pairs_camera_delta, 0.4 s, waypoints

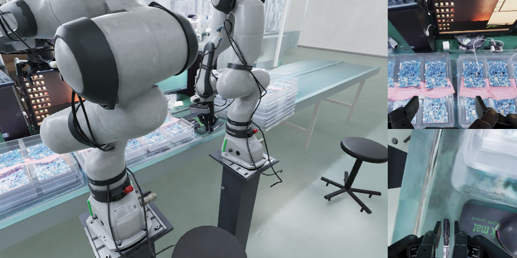R 90 0 1296, 10 91 40, -80 -17 57, 24. L -523 -168 795, -31 57 76, 79 -28 54, 89. Camera 647, 1 -88 -48

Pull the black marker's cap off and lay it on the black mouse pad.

R: position x=+5 y=+12 z=+6 rotation rx=-0.2 ry=+1.0 rz=+0.3 | L: grip=+1
